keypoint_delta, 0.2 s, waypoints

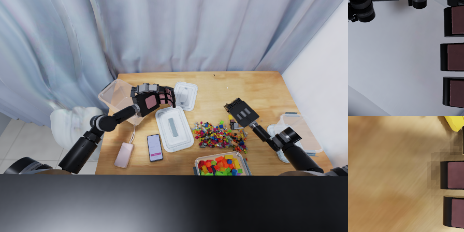R 394 894 514, -71 66 22, 28 -2 96, 38, tips -22 93 160, -17 136 163, -38 151 134, -35 168 107. L -31 570 467, 46 -65 61, -79 -61 -5, 41, tips -20 -99 157, -32 -140 157, -38 -160 131, -36 -178 104. Base. Camera 903, 0 86 50, 100 0 0

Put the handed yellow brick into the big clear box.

R500501500504499513497500489t501500500i502499499m498486488r499485488 L500500500504503500496497499t501500499i500501500m500500500r500500500 B500500500
